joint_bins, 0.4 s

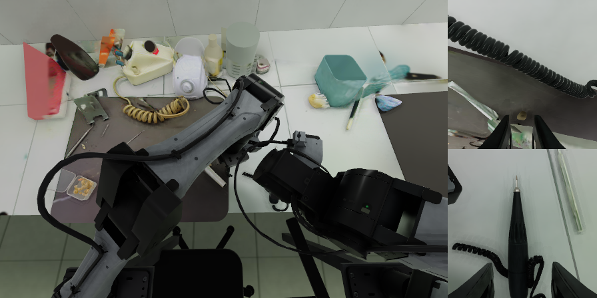R joints 55 99 71 -52 22 61, 251 -90 103, 41 -8 -91, -15 -99 2, 47. L joints -43 147 130 -93 -7 22, 311 72 35, -16 33 -93, -92 -40 1, 19. Camera 177 66 534, 31 -2 -95, -1 -100 1

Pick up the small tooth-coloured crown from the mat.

128 128 128 128 128 128 120 128 128 127 129 129 129 48
